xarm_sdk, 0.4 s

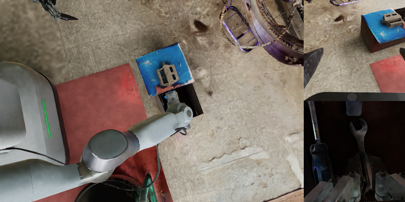R 591 -78 14, 15 21 -97, 99 2 16, 10. L 303 330 389, 80 -21 -56, -26 -97 0, 101. Camera 429 -201 1110, 5 17 -98, 96 -27 0
right.set_servo_cartesian([591.4, -78.1, 13.6, 170.8, -11.9, 92.9])
right.set_gripper_position(84)
left.set_servo_cartesian([303.4, 330.5, 389.3, 179.7, -55.9, -14.7])
left.set_gripper_position(850)

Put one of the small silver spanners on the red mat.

right.set_servo_cartesian([594.3, -77.6, 100.6, 170.7, -12.0, 93.1])
right.set_gripper_position(34)
